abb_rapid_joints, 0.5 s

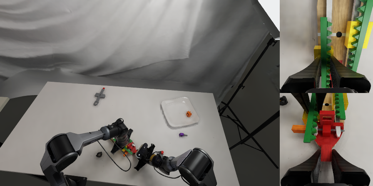R joints 48 105 -22 -12 -37 2, 209 -23 25, 40 64 -66, 85 -52 1, 18. L joints -45 107 -66 1 54 -105, 234 65 59, 1 1 -100, 85 -52 0, 16. Camera -70 -37 919, 64 3 -77, 9 -100 3
T_ROB_R: MoveAbsJ [48.5,104.7,-21.8,-11.8,-37.1,2.0], vmax, fine, tool0;
T_ROB_R: g_MoveTo 18.0;
T_ROB_L: MoveAbsJ [-44.9,106.7,-65.6,1.3,54.3,-105.4], vmax, fine, tool0;
T_ROB_L: g_MoveTo 16.2;

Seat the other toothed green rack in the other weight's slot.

T_ROB_R: MoveAbsJ [48.5,104.6,-21.8,-11.8,-37.1,2.0], vmax, fine, tool0;
T_ROB_R: g_MoveTo 4.2;
T_ROB_L: MoveAbsJ [-40.0,105.9,-64.4,1.9,54.5,-101.0], vmax, fine, tool0;
T_ROB_L: g_MoveTo 0.0;
